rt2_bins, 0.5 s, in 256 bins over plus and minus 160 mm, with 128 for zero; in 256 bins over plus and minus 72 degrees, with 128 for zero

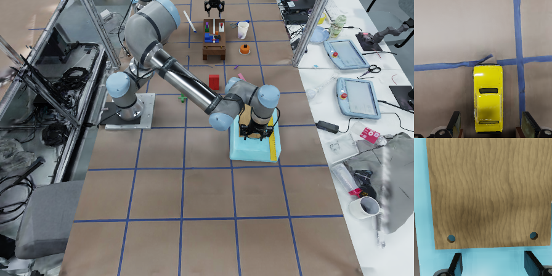R 647 -625 119, -1 0 -100, 100 -8 -1, 71. L 493 426 80, 0 0 -100, 100 -7 0, 70. Camera 434 -1117 997, 0 49 -87, 100 -1 -1

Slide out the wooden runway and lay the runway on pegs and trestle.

0 89 201 149 120 169 140 161 128 128 128 128 128 128 51
